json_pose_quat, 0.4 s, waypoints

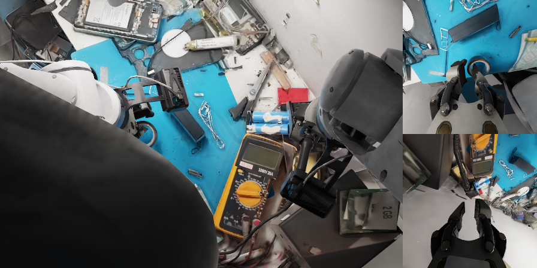R 375 -155 181, -1 4 -100, -2 100 4, 22. L 272 110 54, 19 -18 -96, -71 -71 0, 10. Camera 182 -65 934, 14 8 -99, 48 -88 0
{"right": {"position": [0.375, -0.155, 0.181], "rotation": [0.006, 0.009, -1.000, -0.022], "gripper": 0.022}, "left": {"position": [0.272, 0.110, 0.054], "rotation": [0.049, 0.916, -0.379, 0.123], "gripper": 0.010}}

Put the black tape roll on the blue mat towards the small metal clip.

{"right": {"position": [0.383, -0.167, 0.189], "rotation": [-0.001, 0.043, -0.999, 0.001]}, "left": {"position": [0.268, 0.110, 0.024], "rotation": [0.050, 0.916, -0.379, 0.119], "gripper": 0.000}}
